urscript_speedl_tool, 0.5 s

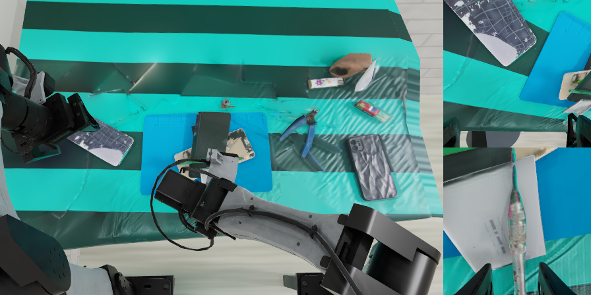R -7 786 141, 3 95 30, 99 0 -12, 34. L -272 644 230, 27 96 8, 87 -28 41, 86. Camera 814, 0 95 31, 100 0 0

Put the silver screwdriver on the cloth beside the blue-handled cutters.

speedl(in_tool([-0.001, 0.002, 0.001, -0.03, 0.01, 0.00]), a=5) # right
rq_move(164) # right
speedl(in_tool([0.000, 0.000, 0.000, 0.00, 0.00, 0.00]), a=5) # left
rq_move(33) # left
